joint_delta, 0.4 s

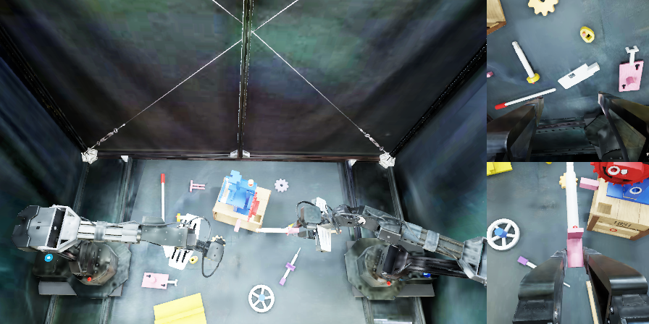R joints -27 -36 47 28 39 -40, 76 -168 211, 1 70 -71, 100 -2 0, 15. L joints 1 -5 19 11 80 14, 48 170 167, 17 7 -98, -95 28 -15, 59. Camera -214 21 1231, 45 -3 -89, 0 -100 3

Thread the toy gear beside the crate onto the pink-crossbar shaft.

R497500484494497512485 L435644460615438756501
